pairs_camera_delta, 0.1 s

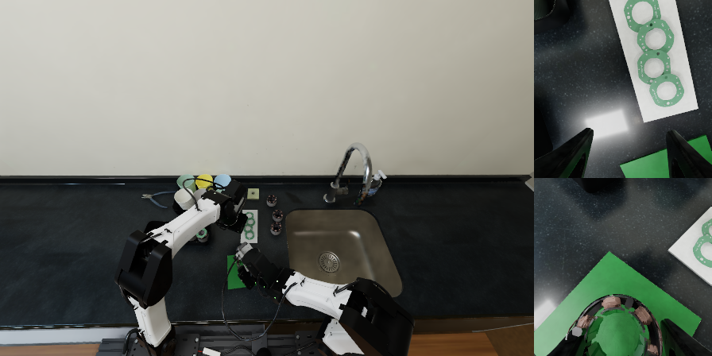R -84 315 764, -53 9 84, 67 -56 49, 46. L -125 187 829, 7 47 88, 94 26 -22, 54. Camera 849, 2 -66 -75

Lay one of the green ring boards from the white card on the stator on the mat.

R: position x=-8 y=-9 z=-1 rotation rx=+0.4 ry=-0.4 rz=+1.7 grip=-21 | L: position x=+25 y=-11 z=+11 rotation rx=+1.8 ry=-9.7 rz=-12.9 grip=-1
